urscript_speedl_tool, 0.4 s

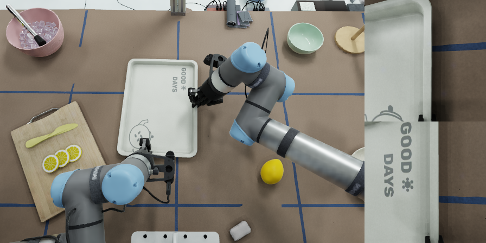R 55 771 348, -39 92 -1, 92 39 -3, 12. L -105 770 164, 5 92 39, -3 40 -92, 11. Camera 794, 1 94 34, 100 -1 0

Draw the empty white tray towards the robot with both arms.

speedl(in_tool([0.000, 0.000, 0.000, 0.00, 0.00, 0.00]), a=5) # right
rq_move(255) # right
speedl(in_tool([0.003, 0.002, -0.003, 0.00, 0.01, 0.00]), a=5) # left
rq_move(184) # left
